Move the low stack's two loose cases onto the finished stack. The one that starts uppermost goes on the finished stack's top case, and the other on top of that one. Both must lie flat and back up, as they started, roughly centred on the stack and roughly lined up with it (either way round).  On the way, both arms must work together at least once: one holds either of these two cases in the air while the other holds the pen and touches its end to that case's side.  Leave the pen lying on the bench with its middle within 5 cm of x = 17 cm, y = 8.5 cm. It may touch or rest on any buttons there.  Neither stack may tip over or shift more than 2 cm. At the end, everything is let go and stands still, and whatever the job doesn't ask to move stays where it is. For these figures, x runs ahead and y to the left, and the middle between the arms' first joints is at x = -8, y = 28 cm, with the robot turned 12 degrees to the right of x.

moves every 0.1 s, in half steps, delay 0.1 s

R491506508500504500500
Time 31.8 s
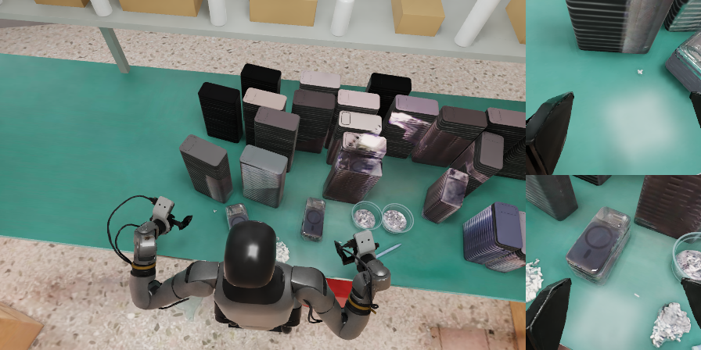C560 R567747333477558578596500528082e559747270 L432754357539560570590491458082e418740288

R484512518500508500500
R466522532502512499500
R457532542502516499500
R461530536502516499500
R470526526499512498500
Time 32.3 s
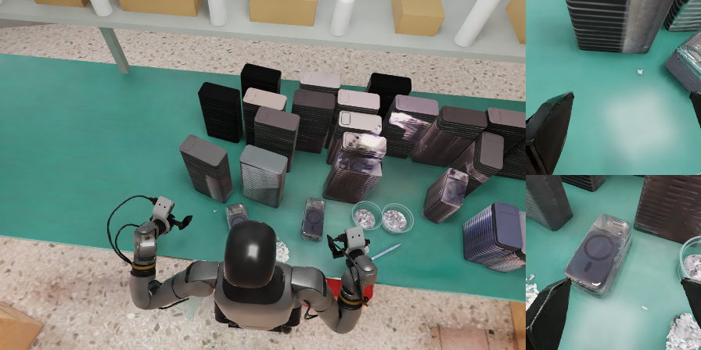C560 R563750339485556581598500519082e557751274 L432754357539560570590491458082e418740288

R469522524500508500500
R460520528501506502500
R457522541505508502500
R456528543503512501500
R450540561501520502500
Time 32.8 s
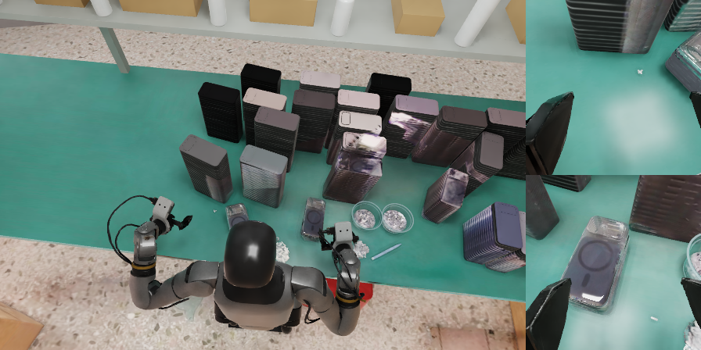C560 R558756346495556583600498507082e556751274 L432754357539560570590491458082e418740288

R447552573499526503500
R454566575493528503500e452548580
R468572571487530501500e455530567
R479556553491522500500
R484544533494512501500
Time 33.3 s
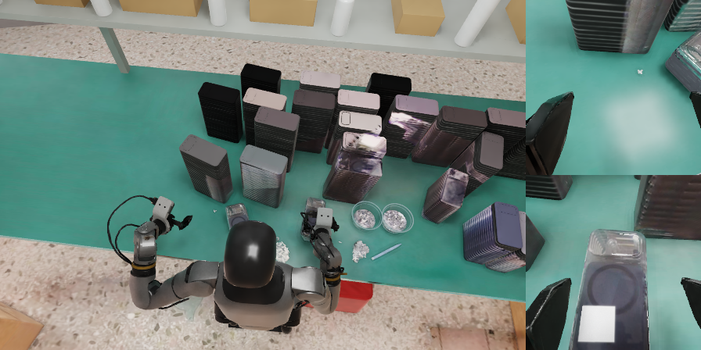C560 R550768362511558581599501486082e549759288 L432754357539560570590491458082e418740288

R493522514
R493504509
R492494506
R492492506
R492492506
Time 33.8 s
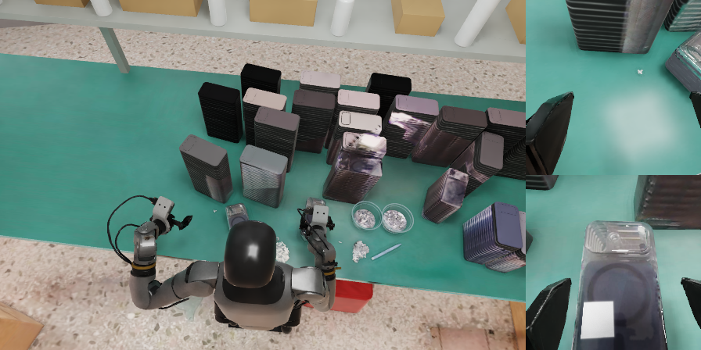C560 R549773364515561578598500481082e547760290 L432754357539560570590491458082e418740288

R493492505
R495492504
R494494502
R496496502
hold
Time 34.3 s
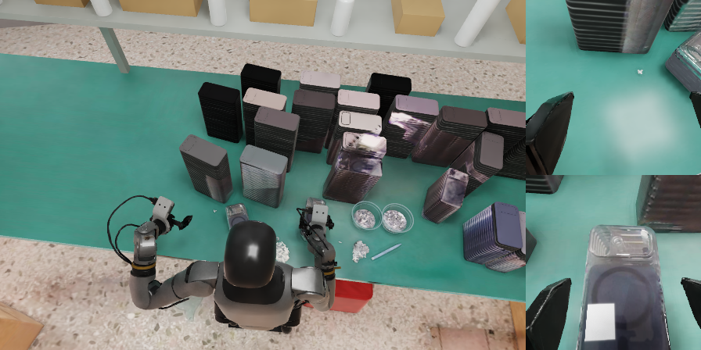C560 R548772365514560579598501482082e547760290 L432754357539560570590491458082e418740288

hold
hold
R503508501500504500500
R505518502500506500500
R506530499500508500500
R504536500
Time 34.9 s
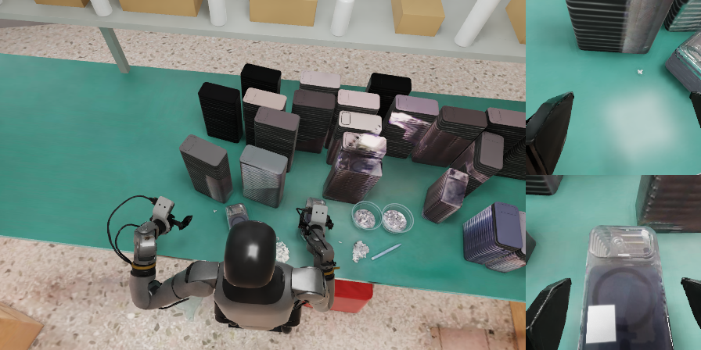C560 R548773365516559579598501480082e547760290 L432754357539560570590491458082e418740288

R503532501
R503528501
R502518499
R502512499
R502506499
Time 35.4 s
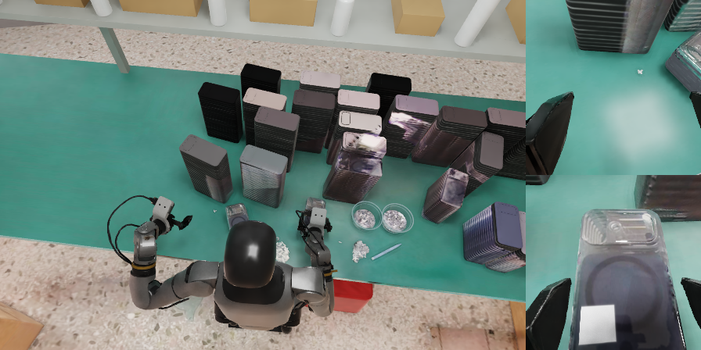C560 R549778365517559579598501479082e546760286 L432754357539560570590491458082e418740288

R503506497
R503504497
R503504497
R503504497
hold
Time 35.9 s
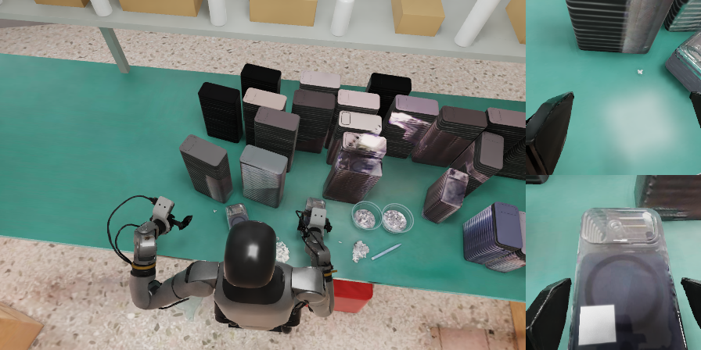C560 R549779365517559579598501479082e546760286 L432754357539560570590491458082e418740288

hold
hold
hold
R500500500500500500480
R500500500500500500480
R500500500500500500488
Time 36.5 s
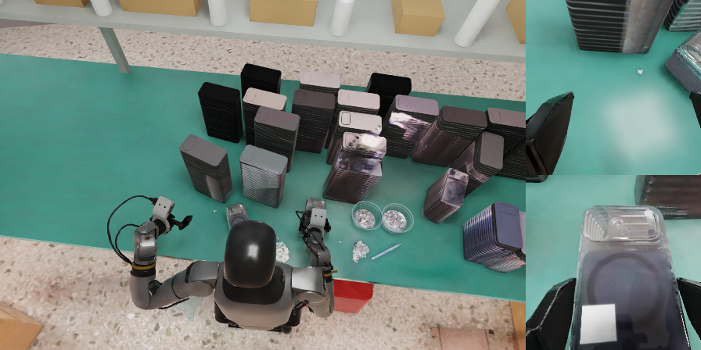C560 R549779365517559579598501479074e547760286 L432754357539560570590491458082e418740288

R500500500500500500488
R500500500500500500488
R500490500
R500478500
R491462495500492500490
R476452491501484502490
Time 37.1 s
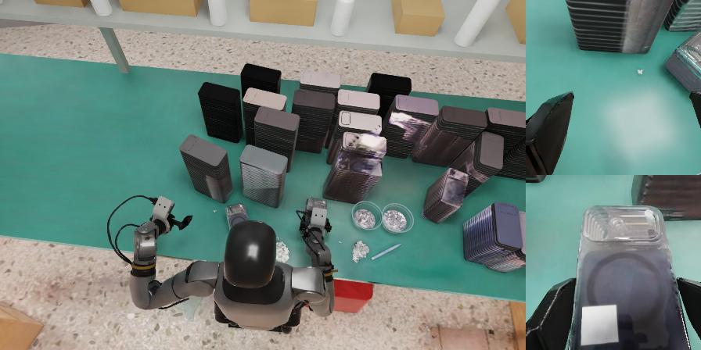C560 R549777364517560578598500479074e547760286 L432754357539560570590491458082e418740288

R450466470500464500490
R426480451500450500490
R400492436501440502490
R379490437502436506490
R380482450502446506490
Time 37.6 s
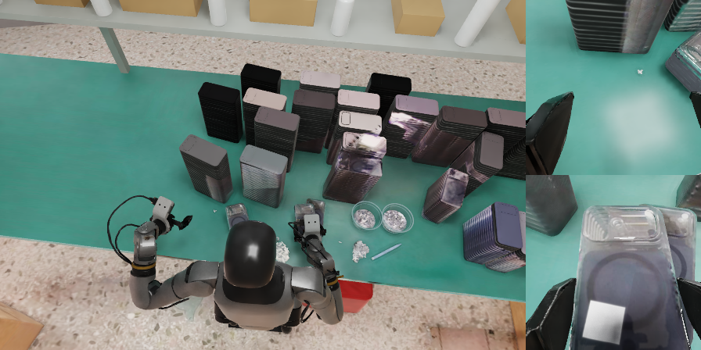C560 R537773355494561579600499509069e553756282 L432754357539560570590491458082e418740288

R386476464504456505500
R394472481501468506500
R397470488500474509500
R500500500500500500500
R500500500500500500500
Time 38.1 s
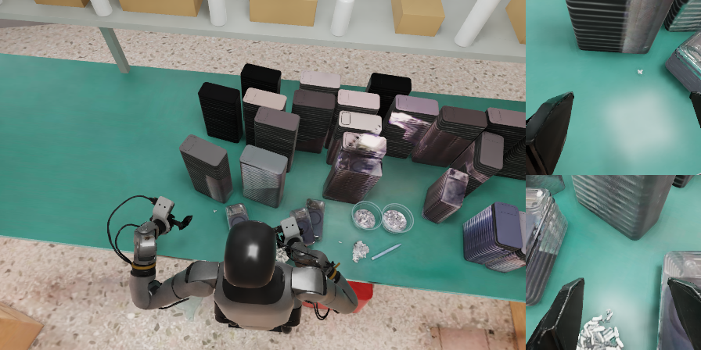C560 R517768351472559576594498535062e561751288 L432754357539560570590491458082e418740288

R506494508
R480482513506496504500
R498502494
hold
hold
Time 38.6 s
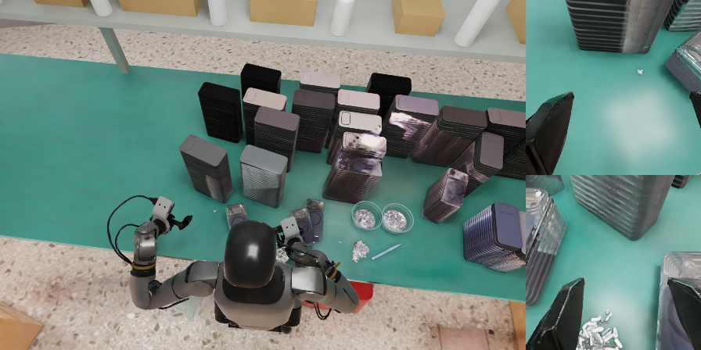C560 R517768351474558577594497535062e562751288 L432754357539560570590491458082e418740288

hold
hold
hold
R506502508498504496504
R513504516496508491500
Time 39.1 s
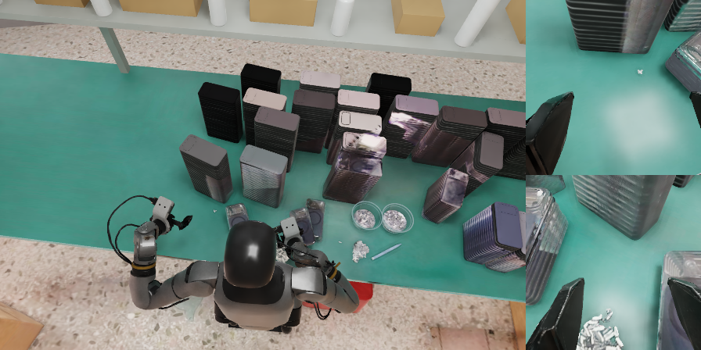C560 R517768351474559577594497535062e562751289 L432754357539560570590491458082e418740288

R536512528492518477510
R558522534487524466509
R571524517488528462513
R575522498489532459509
R558518488494524470500
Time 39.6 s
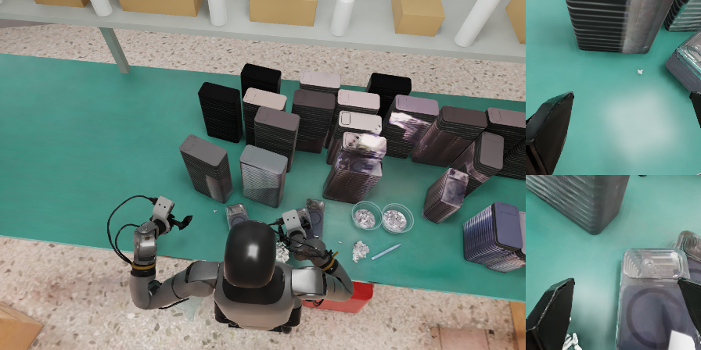C560 R527770357498565576596479520079e560753297 L432754357539560570590491458082e418740288

R536516489496516480500
R518514492498508490500
R510506498500504496500e504496500
R504502500e505494502
hold
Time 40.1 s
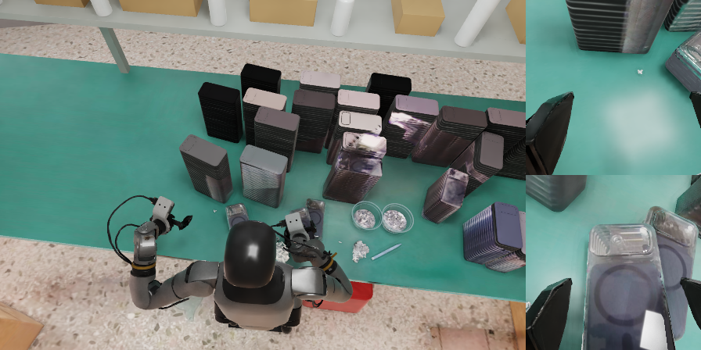C560 R533773355513566574594468512081e559753296 L432754357539560570590491458082e418740288

hold
hold
hold
hold
hold
R501506502
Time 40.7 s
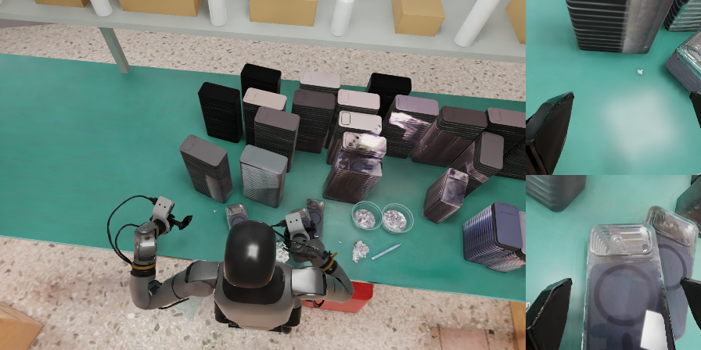C560 R533773355513566574594468512081e560753296 L432754357539560570590491458082e418740288

R502510504499500498500
R505518502500498496500
R505526502502496495500
R507524501505498496500
R506518504505498496500
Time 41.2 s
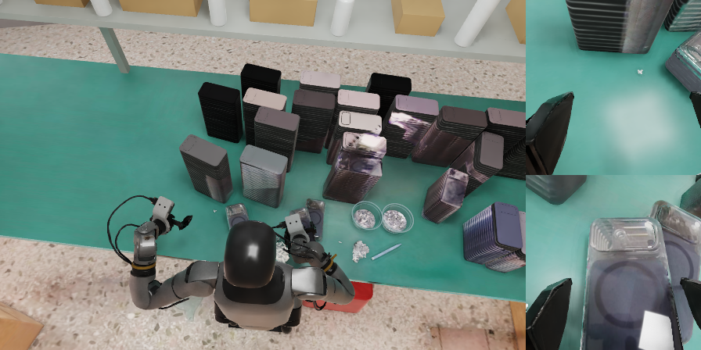C560 R534776355513566574593467514081e560752294 L432754357539560570590491458082e418740288

R503508503
R503504501
R500502500
hold
hold
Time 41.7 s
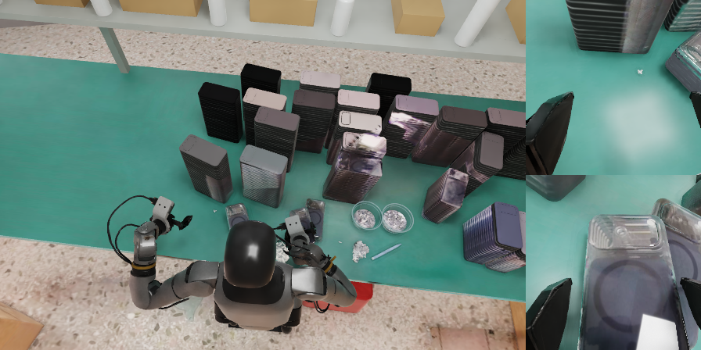C560 R534778355513564575593465514081e561752293 L432754357539560570590491458082e418740288

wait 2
R504500500
R507500501
R507504501
R506508499
R506510499
R506512498
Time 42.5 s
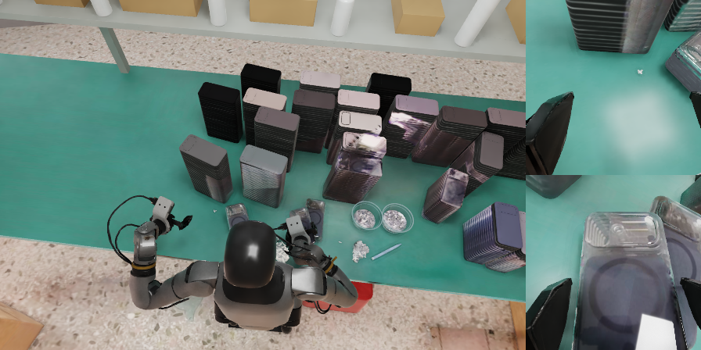C560 R535779355513564575593465514081e562751292 L432754357539560570590491458082e418740288

R504508500
R502504499
hold
hold
hold
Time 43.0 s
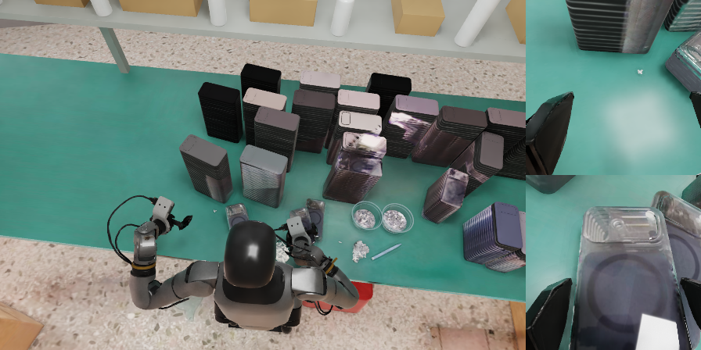C560 R536780355513564575593465513081e562751291 L432754357539560570590491458082e418740288

R502502499
R502504499
R502504499500500500481
R500502500500500500481
R500500500500500500488
R500500500500500500488
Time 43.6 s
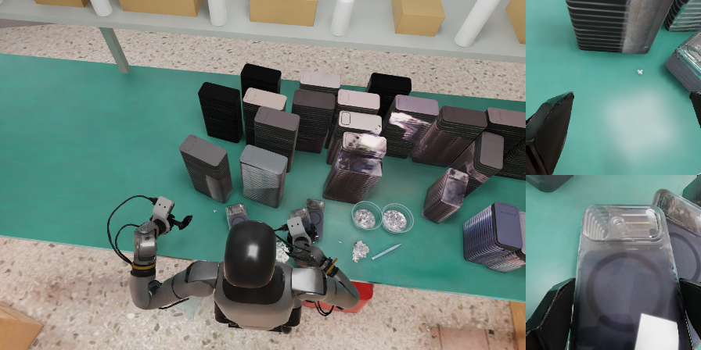C560 R536780355513564575593465514074e562751291 L432754357539560570590491458082e418740288

R500500500500500500488
R500492500
R498482501
R494466501
R487456499499498503490
R463462485492490512490
R444472472486482519490
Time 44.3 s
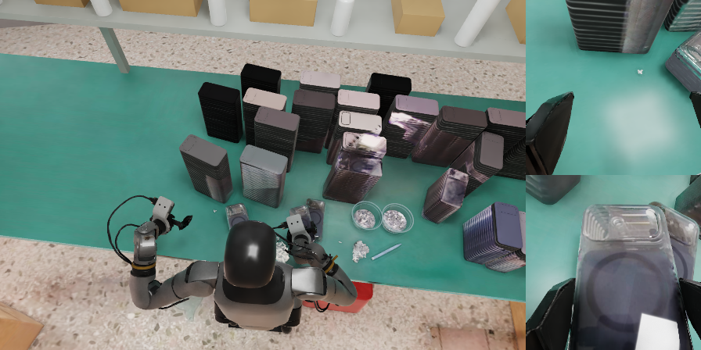C560 R535775355513565575593466514074e561752294 L432754357539560570590491458082e418740288

R417480464483470525490
R400484461482462530490
R390478473491462534490
R387472486499464538490e479508533
R405468507511476535490e473514523
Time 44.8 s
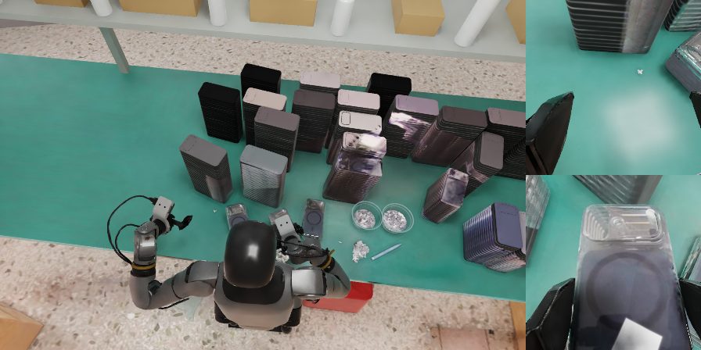C560 R516770350483570569592487536074e558754300 L432754357539560570590491458082e418740288

R425470517515488530490
R450478520514496522490
R468486516510498513490
R483494507505498507490
R490498502
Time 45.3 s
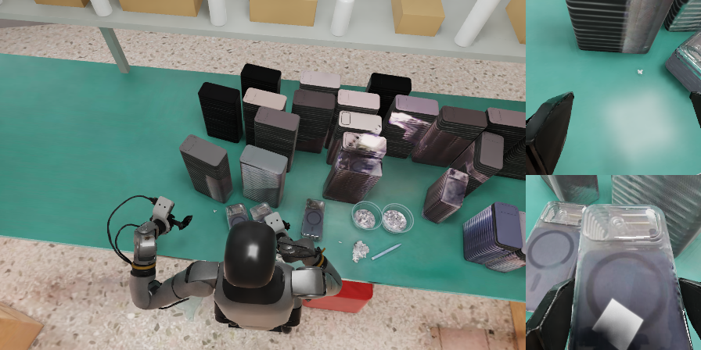C560 R503765353465560572590500543074e553757302 L432754357539560570590491458082e418740288

R496498500
hold
R496500500
hold
hold
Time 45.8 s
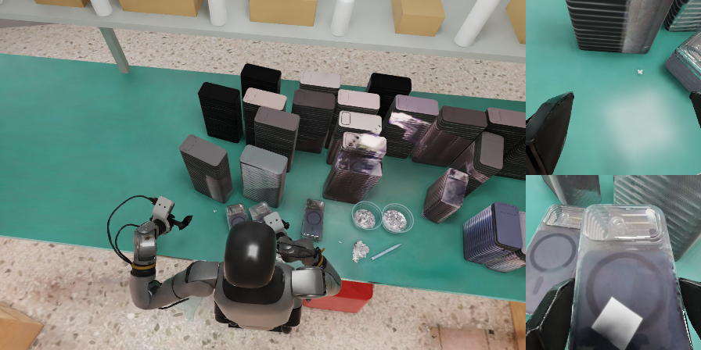C560 R503765353465559573590500544074e552757302 L432754357539560570590491458082e418740288

hold
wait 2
R494496501
R487492501
R475482502497500499490
R465476500
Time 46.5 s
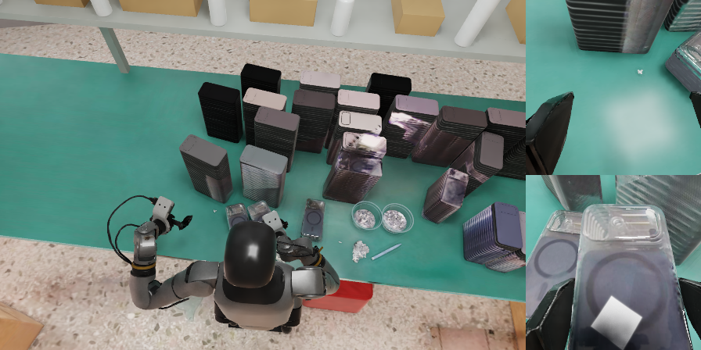C560 R501763354465558574590500543074e550757305 L432754357539560570590491458082e418740288

R452474501495502498490
R448480501494504496490
R445490504494508496490e481462576
R451504504494508496490e505442581
R449528507493514499490
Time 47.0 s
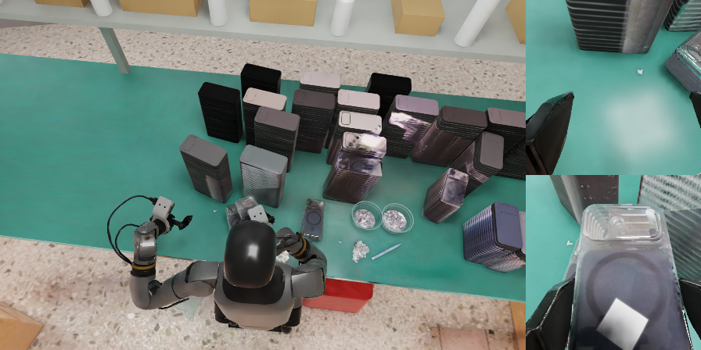C560 R490757356467558574591499541074e541754318 L432754357539560570590491458082e418740288

R439544509495518504490
R450556515501516502490
R468564521506514498490
R486552517506508498490
R491536510506504499490
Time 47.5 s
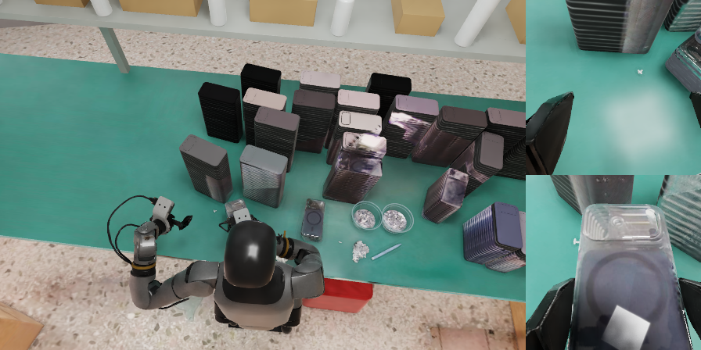C560 R479768357474561575595501533074e536754321 L432754357539560570590491458082e418740288

R499524507e499516477
R500520504e498516475
R501510506
R501500508
R500496504503500501514
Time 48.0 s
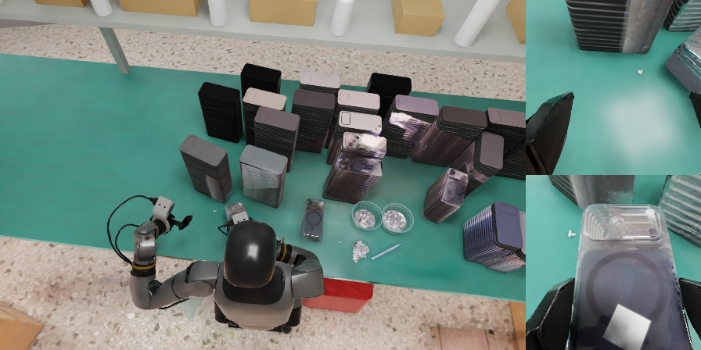C560 R479774357475560576595500532074e535756317 L432754357539560570590491458082e418740288

R499496503501500502508
R499496503501500502506
R502496504
R501496502
hold
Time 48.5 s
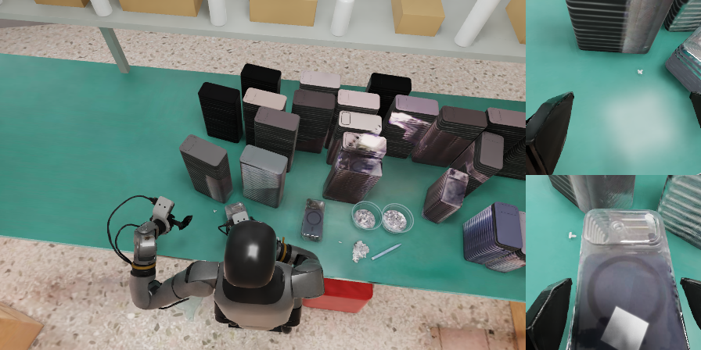C560 R478774358474559576595500532081e535756317 L432754357539560570590491458082e418740288

hold
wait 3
R501486497
R502472495
R514464487
R526462484496496500500
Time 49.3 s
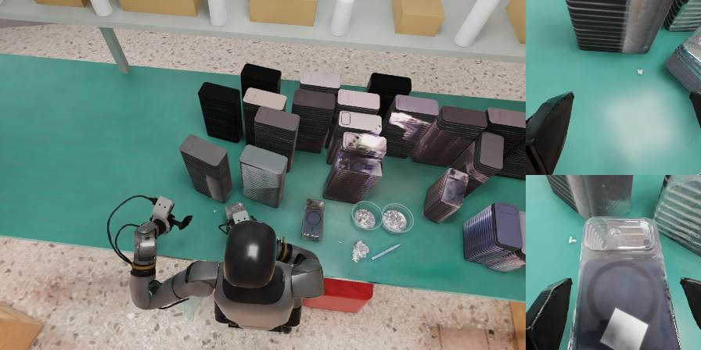C560 R479771358475559577595500531081e536756317 L432754357539560570590491458082e418740288

R564468492491496500500e540498491
R593472499487496499500e569490488
R620480505487502499500
R627482506487506501500
R629490501486514504500
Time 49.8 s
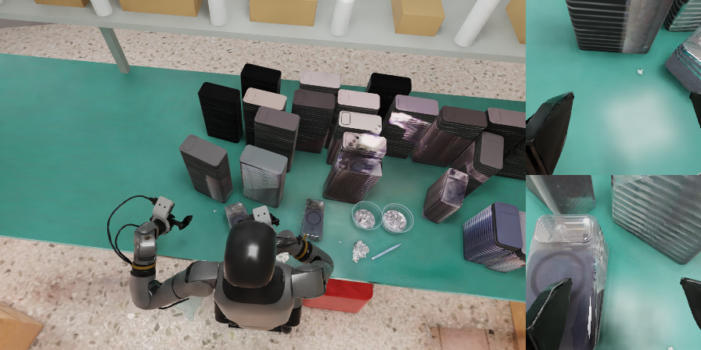C560 R498765358477564573596500530081e548753314 L432754357539560570590491458082e418740288

R630492498489518505500
R629496496491524504495
R633496495494530502495
R629498492495536504490
R633498490499542503493
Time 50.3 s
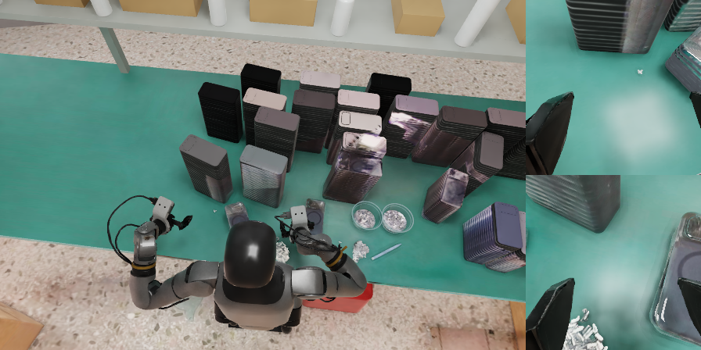C560 R529767355491572569599502511075e567744297 L432754357539560570590491458082e418740288

R635498489501546502491
R641498489502550499494
R641500484501554497491
R643504477500556496493
R640508470498560496490
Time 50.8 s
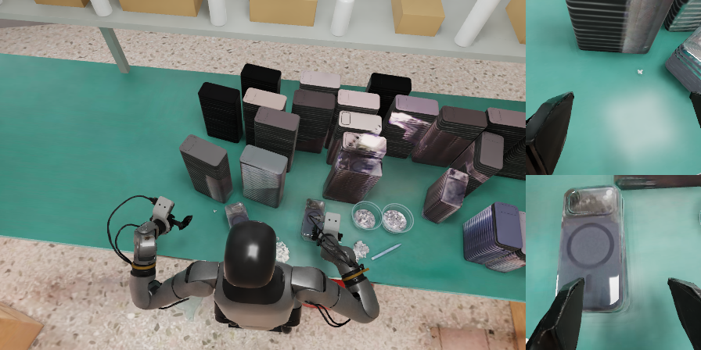C560 R558770350514575565597503475060e570737279 L432754357539560570590491458082e418740288

R640510465497562499493
R636514461496564500490
R632518453494566501493
R624522450493566503488
R621526447492568506491
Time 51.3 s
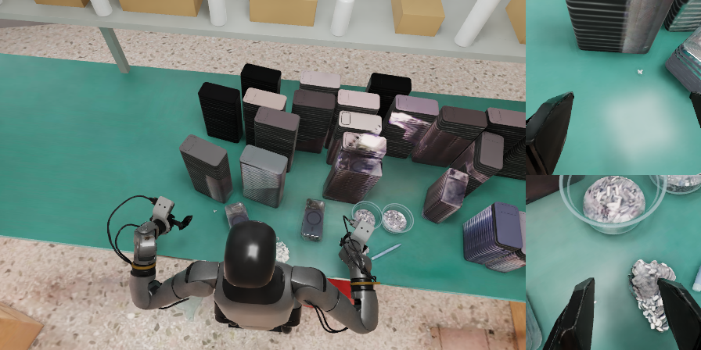C560 R585774341541577549576501435044e568737274 L432754357539560570590491458082e418740288

R607532451492562508495e495524518
R595536452492556508500e492528523
R567538462493538505500
R548532470494526501500
R525518483497512499500
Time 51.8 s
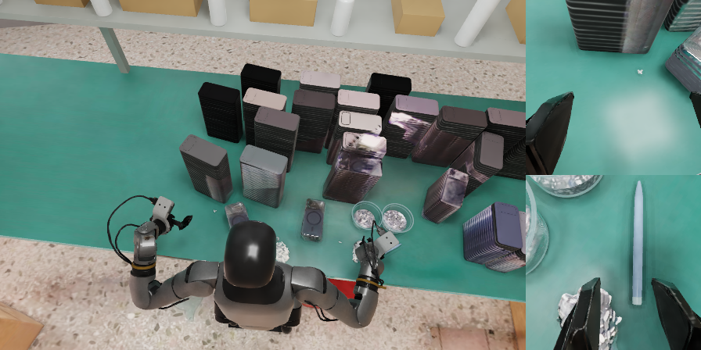C560 R603782333551582527546501411038e567742277 L432754357539560570590491458082e418740288

R514506492497506499500
R509498496
R508498494
R508496494
R509496496
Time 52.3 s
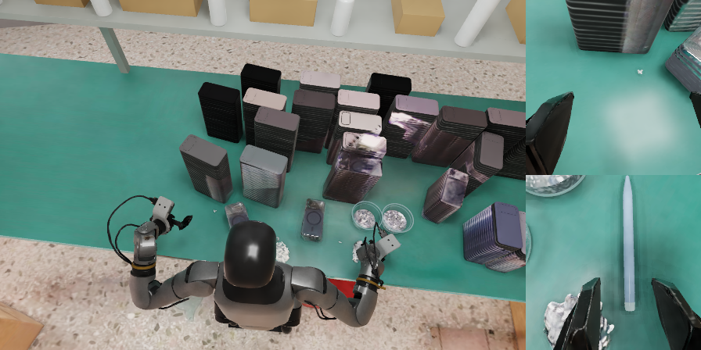C560 R605784332551582525543501410038e566743278 L432754357539560570590491458082e418740288

R507496497
R504498498
hold
hold
R504508500
R509518500
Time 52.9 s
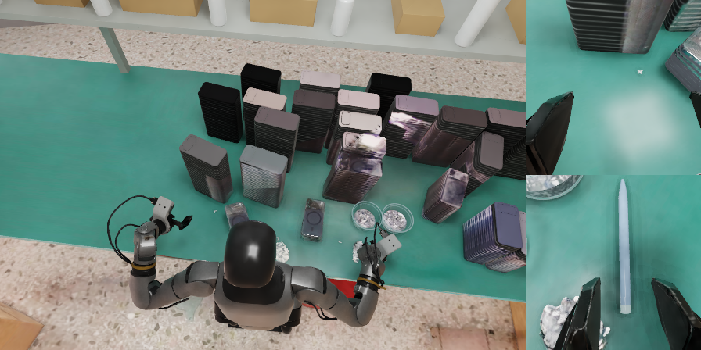C560 R606784332552582524542500409038e567743278 L432754357539560570590491458082e418740288

R510528502500500500491
R507534501499500498491
R502532499499500498492
R500528500
R500518500
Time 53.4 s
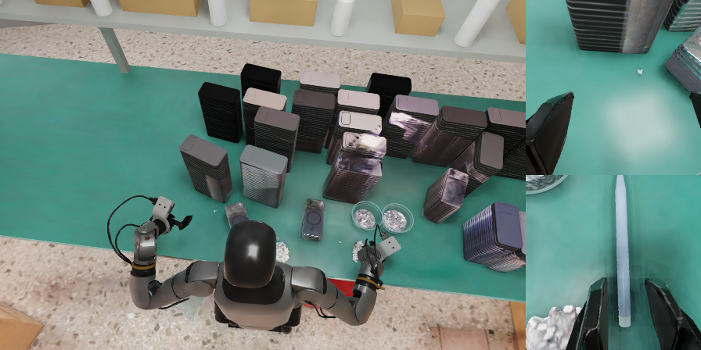C560 R607790332552582524541500409027e566744279 L432754357539560570590491458082e418740288

R501512502
R498506501500498500474
R496504502500498500474
R496504502500498500488
R498504501500498500492
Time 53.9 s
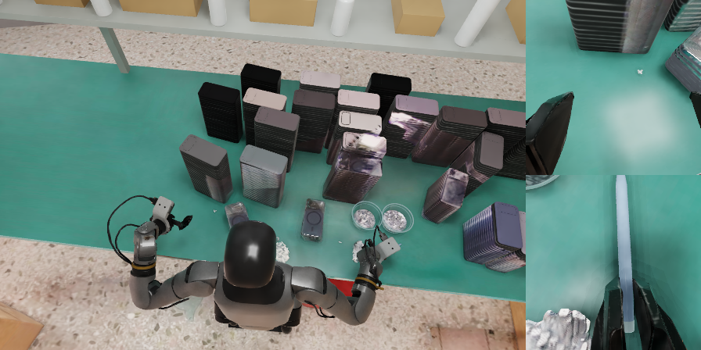C560 R607791332552582524542501409008e566744279 L432754357539560570590491458082e418740288

R498502501498498501492
R497502499498500501492
R497488499
R498472501
R481448502507490497492 L511500495503502497500
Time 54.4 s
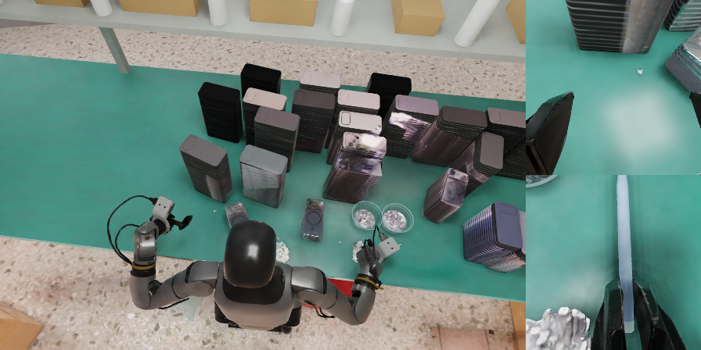C560 R607791332552582524542499409008e565744278 L432754357539560570590491458082e418741288

R467432504515482494492 L523500492505502491500
R434430509525466491492e470498437 L550500478511506484493
R411434517535456489492e454504429 L573498468515510478493e532538464
R399438518540450487492 L602496458517514473491e544546457
R398438522545450487492 L618490455519518468494
